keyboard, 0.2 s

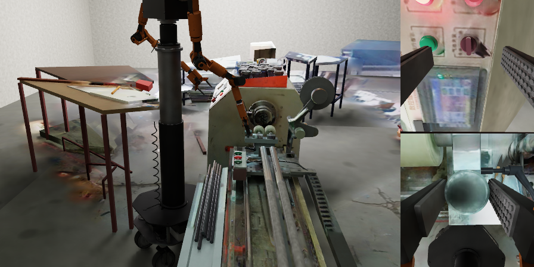R 297 737 2058, 32 95 -4, -12 0 -99, 45. L 60 616 2623, 70 71 -7, -71 70 3, 71. Base. Camera 988, 0 34 94, 100 0 0

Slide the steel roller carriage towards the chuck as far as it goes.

R> d2 f1 w16 k1 x2 L> z2
